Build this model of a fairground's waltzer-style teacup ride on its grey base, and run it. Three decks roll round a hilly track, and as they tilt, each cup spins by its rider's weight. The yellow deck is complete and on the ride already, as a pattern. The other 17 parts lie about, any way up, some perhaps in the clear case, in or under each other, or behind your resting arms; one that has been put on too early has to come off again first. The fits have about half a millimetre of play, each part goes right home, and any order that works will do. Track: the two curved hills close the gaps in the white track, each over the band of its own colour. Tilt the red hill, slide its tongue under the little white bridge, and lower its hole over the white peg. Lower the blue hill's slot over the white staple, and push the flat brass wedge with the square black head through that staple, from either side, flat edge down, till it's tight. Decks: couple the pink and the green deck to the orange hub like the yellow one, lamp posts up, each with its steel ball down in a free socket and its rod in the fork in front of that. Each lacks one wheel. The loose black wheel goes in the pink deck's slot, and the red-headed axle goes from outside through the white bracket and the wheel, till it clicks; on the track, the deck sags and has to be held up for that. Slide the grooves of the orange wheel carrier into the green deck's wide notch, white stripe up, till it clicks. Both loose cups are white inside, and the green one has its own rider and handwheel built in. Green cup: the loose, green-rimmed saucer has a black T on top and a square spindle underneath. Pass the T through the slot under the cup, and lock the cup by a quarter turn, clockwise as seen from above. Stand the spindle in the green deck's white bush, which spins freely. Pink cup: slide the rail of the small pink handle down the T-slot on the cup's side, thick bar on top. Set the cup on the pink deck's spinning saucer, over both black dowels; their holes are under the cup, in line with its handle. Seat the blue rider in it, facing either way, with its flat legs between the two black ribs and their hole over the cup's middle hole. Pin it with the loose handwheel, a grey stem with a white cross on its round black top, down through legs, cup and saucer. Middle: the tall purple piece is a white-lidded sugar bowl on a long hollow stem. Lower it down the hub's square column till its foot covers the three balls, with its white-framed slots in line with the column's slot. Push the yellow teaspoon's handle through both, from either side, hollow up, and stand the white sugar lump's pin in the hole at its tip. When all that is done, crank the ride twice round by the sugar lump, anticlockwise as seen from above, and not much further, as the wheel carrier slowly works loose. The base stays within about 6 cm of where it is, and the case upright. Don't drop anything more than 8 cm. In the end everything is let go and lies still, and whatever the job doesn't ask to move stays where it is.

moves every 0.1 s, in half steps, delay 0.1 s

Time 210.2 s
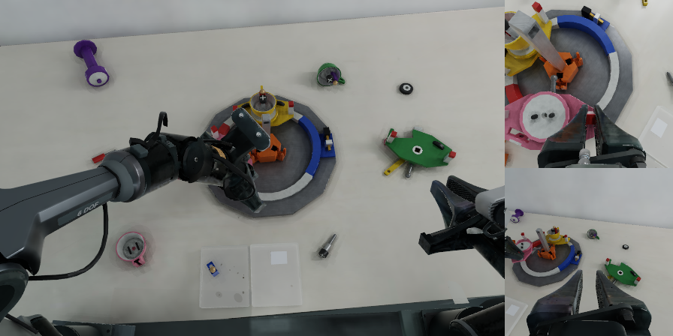C564 R561616302471543586595504530019 L494651319540587529559500419010

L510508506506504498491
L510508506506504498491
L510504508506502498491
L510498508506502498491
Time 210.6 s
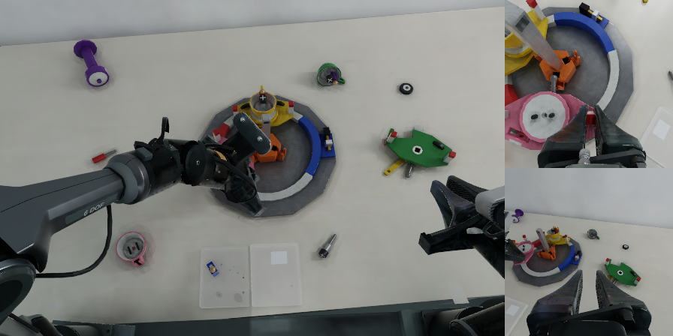C564 R561616302471543586595504530019 L494654319540587529559499419010

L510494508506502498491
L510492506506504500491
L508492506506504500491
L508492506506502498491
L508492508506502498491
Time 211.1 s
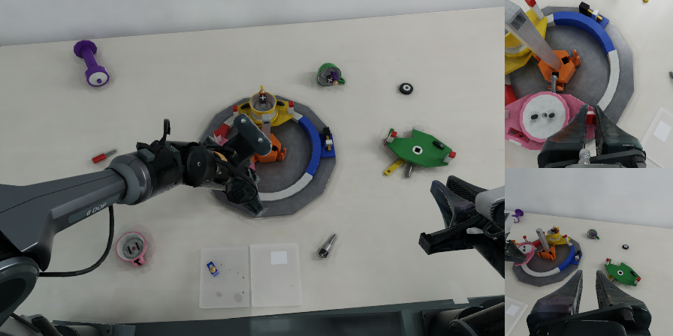C564 R561616302471543586595504530019 L494654319541587529559499419010

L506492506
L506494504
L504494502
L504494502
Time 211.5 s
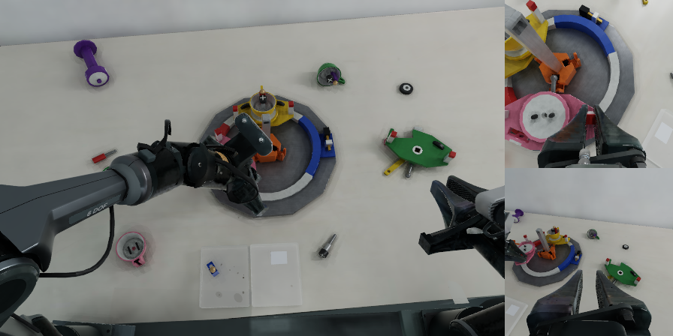C564 R561616302471543586595504530019 L495654320541586530558501419010

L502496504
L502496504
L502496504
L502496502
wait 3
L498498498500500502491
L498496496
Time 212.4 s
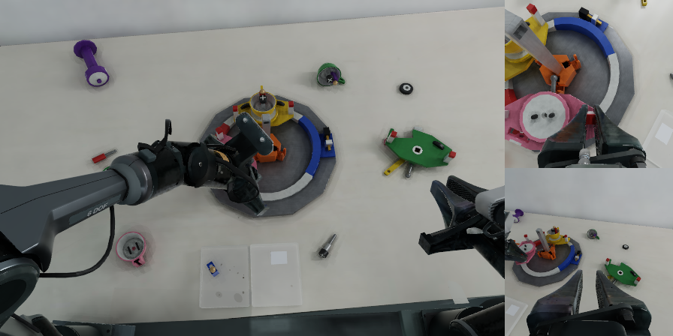C564 R561616302471543586595504530019 L495654320541586531558501418010

L498500496
L498502496
L500504496
L500506496
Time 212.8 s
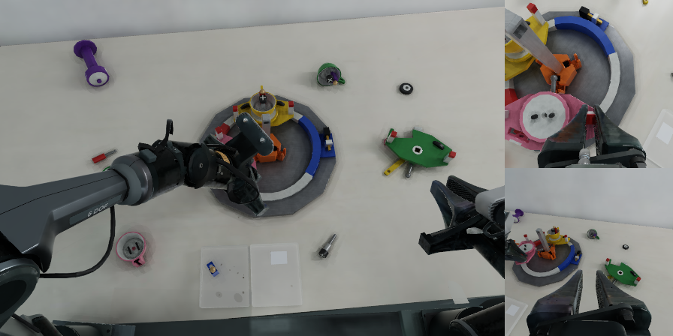C564 R561616302471543586595504530019 L495654320540586531558502418010

L500508496
L498510496
L498516496
L496522494
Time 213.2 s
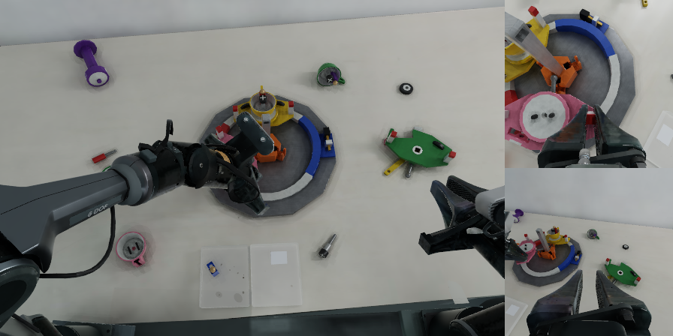C564 R561616302471543586595504530019 L495653320541586532558502418010

L496526494
L494528492
L494524494
L492520496
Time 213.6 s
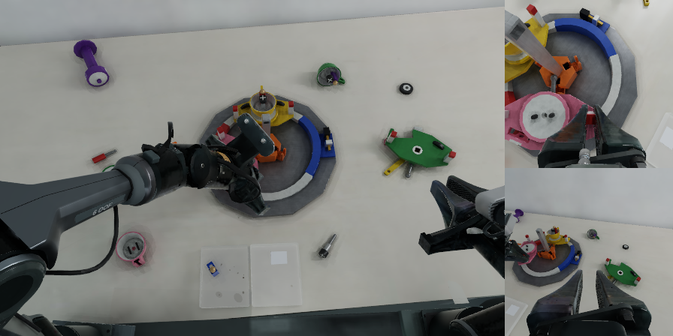C564 R561616302471543586595504530019 L496655321542585532558502419010

L492518496
L492518496496502504491
L492518496496502504491
L494518494496502504491
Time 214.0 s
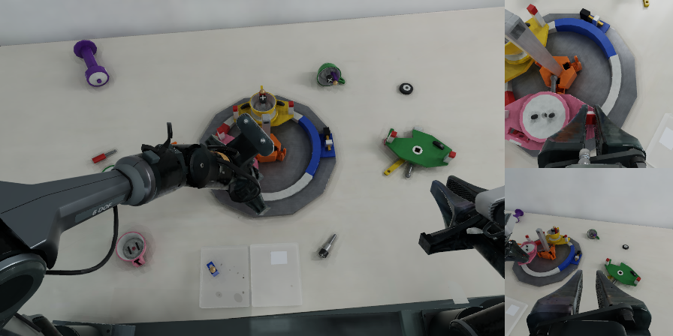C564 R561616302471543586595504530019 L496655321542585532558502419010

L494518494496502504491
L494518494496502504491
L494518494496502504491
L496518494
L496516494
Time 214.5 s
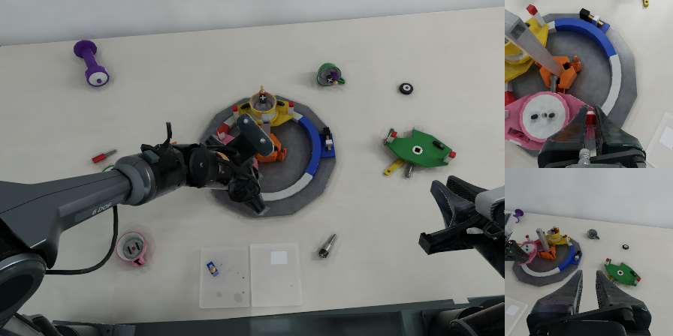C564 R561616302471543586595504530019 L496655321542585532558502418010

L494516494
L494516494
L494516494
L496516494
L496516494
L496516494
L494516494
L494502496
L494488496498500502491
L494486492
L495484490496500502491
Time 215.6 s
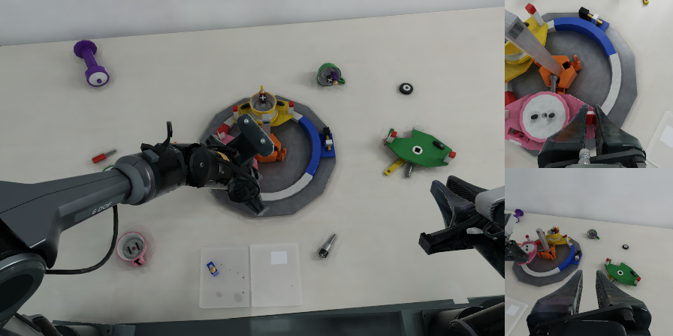C564 R561616302471543586595504530019 L495655320541586531557502418010

L496482492
L498480496
L500484498
L500486498
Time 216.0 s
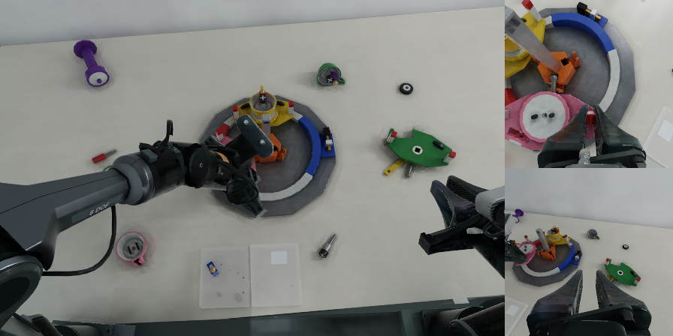C564 R561616302471543586595504530019 L494655319540587529556502417010

L500488498
L500488498
L500492500
L500496500
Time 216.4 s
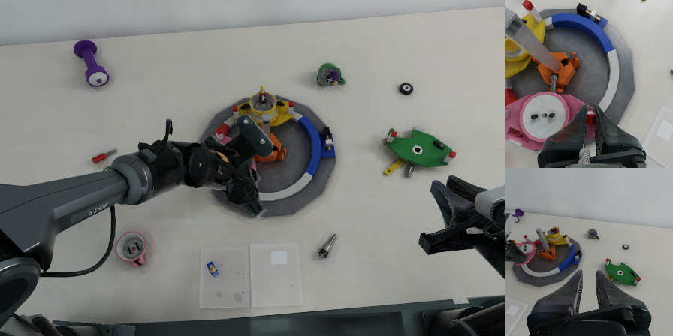C564 R561616302471543586595504530019 L495654319540587529556502417010

L500498500
L500502500
L502504498
L502506498
L500510498
L498516500
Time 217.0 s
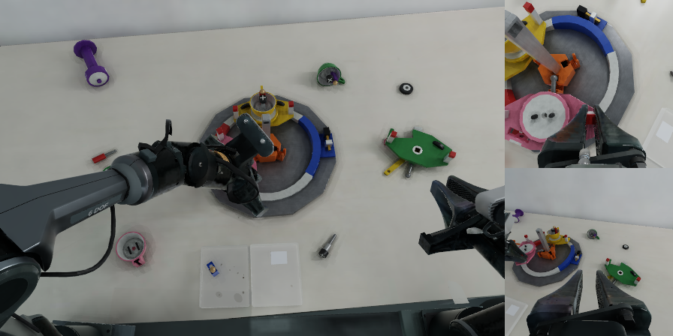C564 R561616302471543586595504530019 L495654320541586530557502418010

L498520498
L496522498
L496516500
L496514502
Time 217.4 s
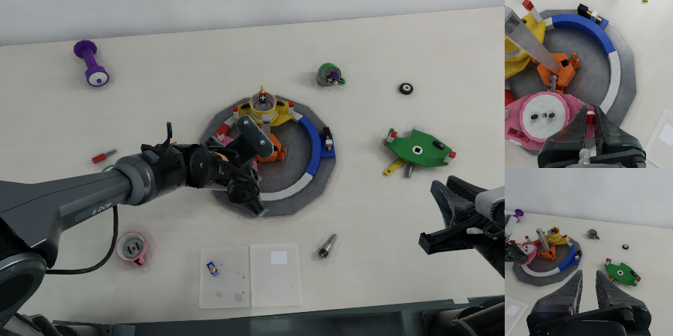C564 R561616302471543586595504530019 L495656320541586530557502418010

L496512502
L498508500
hold
hold
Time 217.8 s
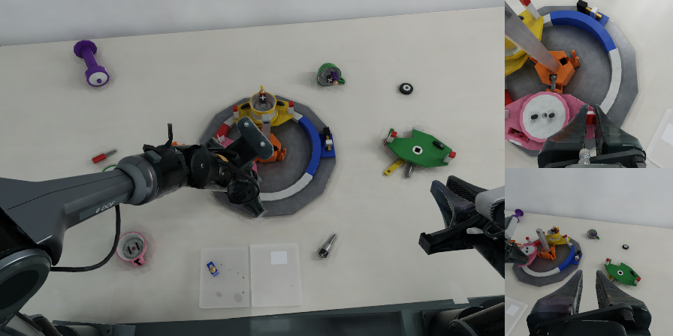C564 R561616302471543586595503530019 L495657320541586530557502418010

hold
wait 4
L498502502
L498504502
L500502502
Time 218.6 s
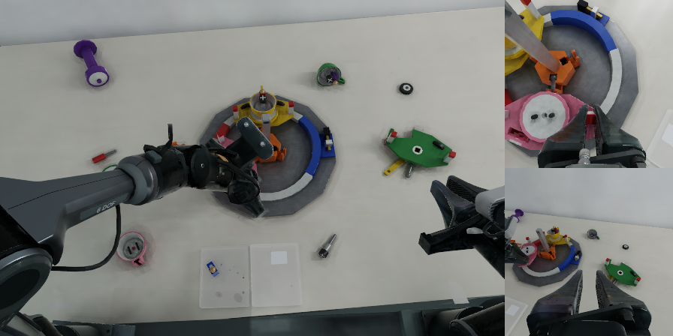C564 R561616302471543586595503530019 L495657320541586530557501418010

L504502500
L504502498
L504502498
L502502498
hold
L498502500
L496502500
L496502502
L498502502
L500502500
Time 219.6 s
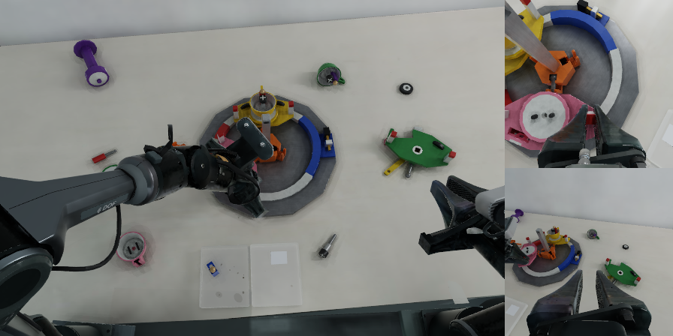C564 R561616302471543586595503530019 L495658320541586530557502418010

L504502496
L504502496
L502502498
hold
hold
L500502500500500502514
L500502500500500502507
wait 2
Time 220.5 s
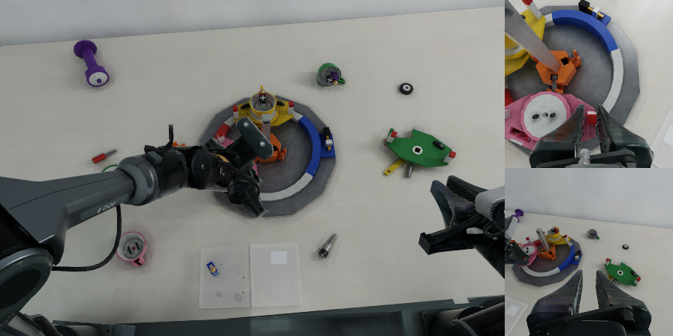C564 R561616302471543586595503530019 L495658320540586531557502418018

hold
hold
hold
hold
